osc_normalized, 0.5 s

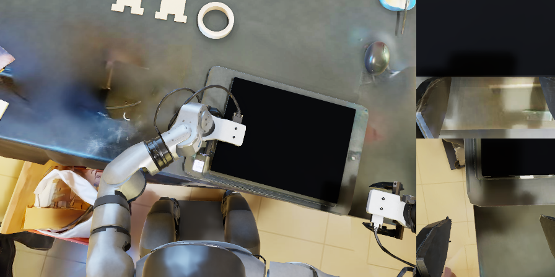R 112 -387 111, 6 30 -95, 97 -25 -1, 79. L 276 -38 35, -10 -32 -94, -97 25 2, 80. Camera 159 13 868, 13 -4 -99, 1 -100 4

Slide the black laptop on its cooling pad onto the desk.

[-0.002, 0.000, -0.005, -0.001, -0.003, -0.009, -1.00, 0.008, -0.253, 0.001, 0.001, 0.002, 0.019, -1.00]
